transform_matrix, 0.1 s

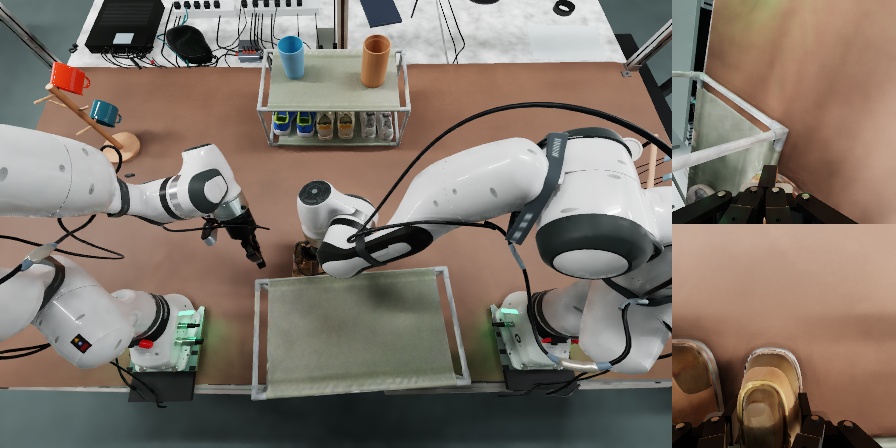R 163 57 37, -17 -3 -98, 3 -100 2, 48. L 142 242 104, -58 -25 -78, 72 29 -63, 0. Camera -50 18 932, 35 1 -94, -1 -100 -1
right matrix: 0.984 0.027 -0.174 0.163 0.023 -0.999 -0.025 0.057 -0.174 0.021 -0.984 0.037; gripper: 0.048
left matrix: -0.385 0.719 -0.579 0.142 0.923 0.291 -0.253 0.242 -0.014 -0.631 -0.776 0.104; gripper: 0.000

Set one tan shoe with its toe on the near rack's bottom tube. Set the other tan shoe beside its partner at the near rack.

right matrix: 0.985 0.029 -0.171 0.166 0.025 -0.999 -0.022 0.060 -0.171 0.018 -0.985 0.031; gripper: 0.009
left matrix: -0.582 0.581 -0.569 0.132 0.807 0.500 -0.314 0.241 0.102 -0.642 -0.760 0.104
